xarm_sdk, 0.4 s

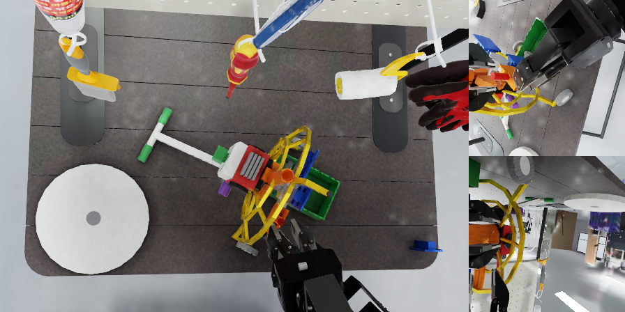R 403 -1 107, 71 70 6, -15 7 99, 26. L 414 5 176, 57 5 -82, -22 97 -9, 24. Camera 446 212 856, 12 -19 -98, -1 -98 19
right.set_servo_cartesian([402.7, -0.8, 107.0, 86.5, 9.1, 133.7])
right.set_gripper_position(204)
left.set_servo_cartesian([413.7, 4.7, 176.4, -173.5, 34.3, -163.6])
left.set_gripper_position(195)

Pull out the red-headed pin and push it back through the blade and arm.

right.set_servo_cartesian([402.7, -0.8, 107.3, 86.4, 9.2, 133.7])
right.set_gripper_position(128)
left.set_servo_cartesian([426.4, 3.7, 156.4, -174.0, 34.3, -163.4])
left.set_gripper_position(164)
